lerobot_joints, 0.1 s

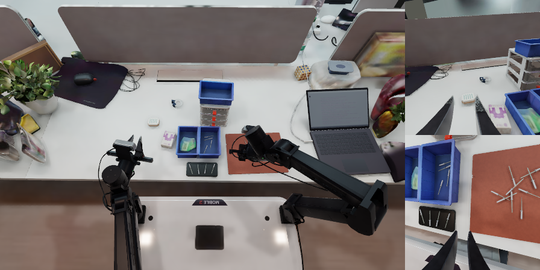R joints 44 66 47 -40 3 43, 214 -112 131, 38 33 -86, 6 -94 -33, 15. L joints 15 2 1 4 25 2, 247 296 189, 99 -17 1, -17 -99 -3, 23. Camera -155 44 937, 49 0 -87, 0 -100 0
{"right_j1.pos": 44.2, "right_j2.pos": 65.6, "right_j3.pos": 47.5, "right_j4.pos": -40.4, "right_j5.pos": 2.7, "right_j6.pos": 43.3, "right_grip.pos": 17, "left_j1.pos": 15.1, "left_j2.pos": 1.9, "left_j3.pos": 1.0, "left_j4.pos": 4.2, "left_j5.pos": 24.7, "left_j6.pos": 2.0, "left_grip.pos": 26}

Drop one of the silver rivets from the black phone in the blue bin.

{"right_j1.pos": 50.4, "right_j2.pos": 86.9, "right_j3.pos": 65.2, "right_j4.pos": -55.3, "right_j5.pos": 1.2, "right_j6.pos": 55.6, "right_grip.pos": 16, "left_j1.pos": 15.4, "left_j2.pos": 1.3, "left_j3.pos": 1.4, "left_j4.pos": 3.8, "left_j5.pos": 25.3, "left_j6.pos": 1.9, "left_grip.pos": 25}
